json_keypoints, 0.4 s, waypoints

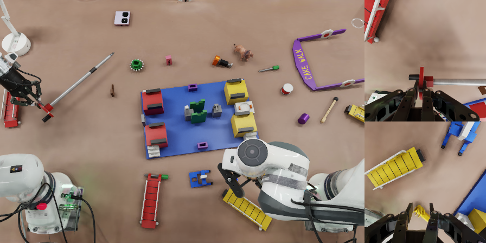R 56 -229 96, 1 -23 -97, 85 52 -12, 37. L 331 608 94, -36 -37 -86, 76 -65 -3, 8. Camera -94 15 1027, 35 1 -94, 1 -100 -1
{"right": {"points": [55.1, -201.5, 212.7, 31.6, -244.1, 99.4, 80.2, -214.6, 92.7]}, "left": {"points": [373.7, 652.9, 196.9, 341.9, 598.8, 93.7, 320.3, 617.4, 94.5]}}

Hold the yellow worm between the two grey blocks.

{"right": {"points": [105.7, -298.2, 213.0, 79.5, -342.9, 101.1, 112.7, -297.9, 89.8]}, "left": {"points": [330.0, 628.8, 193.1, 277.6, 596.8, 89.5, 269.6, 615.2, 89.8]}}
